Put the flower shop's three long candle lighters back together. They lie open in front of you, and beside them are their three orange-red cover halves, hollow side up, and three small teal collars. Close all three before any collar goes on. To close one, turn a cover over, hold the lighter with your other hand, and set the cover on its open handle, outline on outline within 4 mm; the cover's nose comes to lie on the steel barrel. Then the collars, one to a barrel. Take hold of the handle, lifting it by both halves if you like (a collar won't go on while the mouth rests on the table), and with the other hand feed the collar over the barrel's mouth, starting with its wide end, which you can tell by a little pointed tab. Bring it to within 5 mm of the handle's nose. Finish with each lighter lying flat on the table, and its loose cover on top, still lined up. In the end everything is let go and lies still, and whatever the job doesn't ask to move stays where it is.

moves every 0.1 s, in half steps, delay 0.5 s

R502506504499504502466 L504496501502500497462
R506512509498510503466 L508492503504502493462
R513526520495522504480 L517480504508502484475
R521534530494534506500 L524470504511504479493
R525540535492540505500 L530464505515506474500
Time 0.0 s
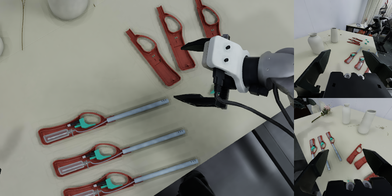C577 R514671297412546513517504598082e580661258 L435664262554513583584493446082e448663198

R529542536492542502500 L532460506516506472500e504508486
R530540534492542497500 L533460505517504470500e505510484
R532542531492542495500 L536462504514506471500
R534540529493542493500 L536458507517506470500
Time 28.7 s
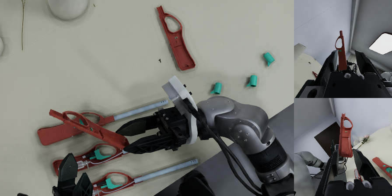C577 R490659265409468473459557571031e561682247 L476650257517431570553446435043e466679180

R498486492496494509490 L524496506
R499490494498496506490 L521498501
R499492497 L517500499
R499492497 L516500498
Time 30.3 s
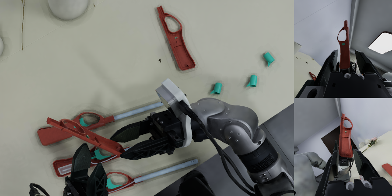C577 R489656263414459468449554567031e558682247 L481649260519431570552447433043e468681183

L512500525493502493500
L512500522494502494500
L510502518495502497500
L504504512
L501502506
hold
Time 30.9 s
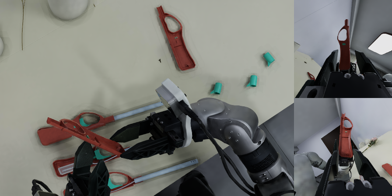C577 R489656263414459468449554567031e558682247 L482648262518431570550445433043e468682185

hold
L498502499498500499474
L498502499498500499474
L498502499500500500484
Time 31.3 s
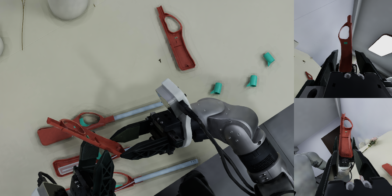C577 R489656263415459468449554567031e558682247 L483648265517432571548443434043e469682187

L498502499500500500488
R499500502500500500518 L498502499500500500488
R501500503500500500518 L498502499500500500488
R512502508498502496513 L498502499
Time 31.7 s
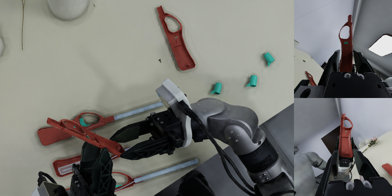C577 R489656263415459468449554567031e558682247 L483648265517432571548443434033e469682187

R523504515497502493500 L497502498
R533514519502502487500 L492512495496504509490
R533518519505500484500 L488520492495506518490
R526528515514500483476 L487530494493512529490
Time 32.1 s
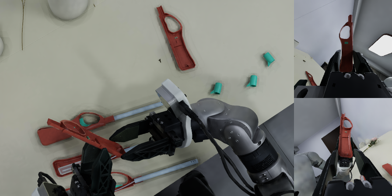C577 R489656263415459468449554567040e558682247 L483648265517432571548443434029e469682187

R520534510518500483476 L489532498491514535490
R514540512522500481486 L489536502488516540490
R514542512523500479500 L489536502488518540490
R514542512523500479500 L487538501490518541490
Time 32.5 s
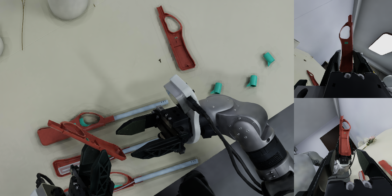C577 R492657265412464468452556568047e561681248 L483649264521434572550444434029e467681186

R512540510525500480500 L487538501490516541490
R514542512525500480500 L487538501490516541490
R514544512525500480500 L487538501489516543490
R516544513523500479500 L487540501488516545490
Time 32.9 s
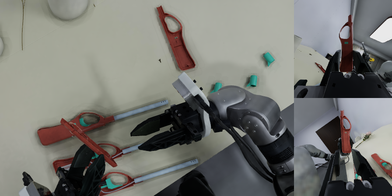C577 R496662266410476464457553573024e566679251 L482656263541445573555451432029e460676185

R516542513523500479500 L486542500488516545490
R516542513525500480500 L486542500488516545490
R516542513525500480500 L484542502489516543490
R517542514525502480500 L483542501490514544490
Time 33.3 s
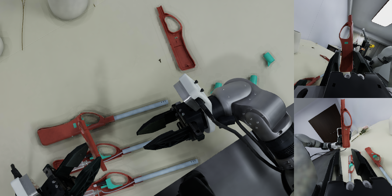C577 R498667267409489460460547579024e568676252 L480662263559460570558460429029e454670186

R517542514526502479500 L480540501489514546490
R517542514526500479500 L480540501489514546490
R516540513528500480500 L480540501488516545490
R517540514528500480500 L480540501488514545490
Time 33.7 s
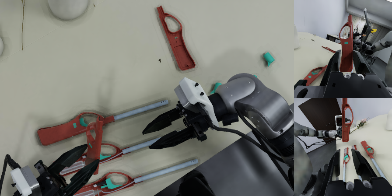C577 R500674268409505458464540584024e571674254 L479669263574482565558470425029e450665189

R517540514528500480500 L477540502489514546490
R516538515528500480500 L477540502489514546490
R516540515528500480500 L477538502490514544490
R518540516528500480500 L479538503490514544490
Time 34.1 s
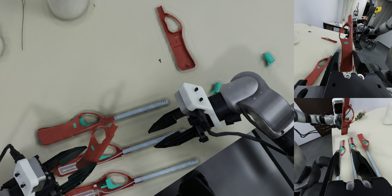C577 R503682269411523460467531589024e573672254 L478677263583510555556481419029e447661193

R518540516528500480500 L481538504490514544490
R518538516528500480500 L481536504490516544490
R516536515526500481500 L481534504492514542490
R513526513519502486500 L482520505495508530490
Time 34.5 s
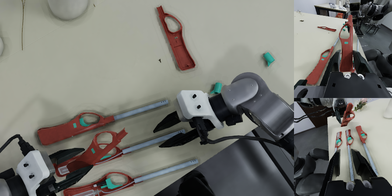C577 R505688270415538463469521593024e575670255 L475685262582536544550489414029e446657198

R513522513517502489500 L484516506495506526490
R513518513515502488500 L487512508497506522490
R513518513517500489500 L489512510499508523490
R510516514514500490500 L487510508499506521490
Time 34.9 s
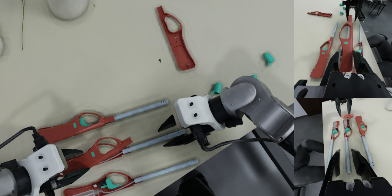C577 R507695271421552468469511594024e576669255 L473692261574559532542495410029e445655202

R510514514513502492500 L488506511500506519490
R510512514510502492500 L488506511500506519490
R508510513510502495500 L489506510500506519490
R507508512508502495500 L489500510501502513490
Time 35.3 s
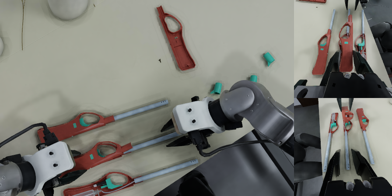C577 R509698272424559471469506595024e577668254 L471697261566571525538497407029e445653205

R507504512507504497500 L492494512503500507490
R505502510505504496500 L494490513
R505500510 L496488514506498502490
R507500512 L494488513506498502490
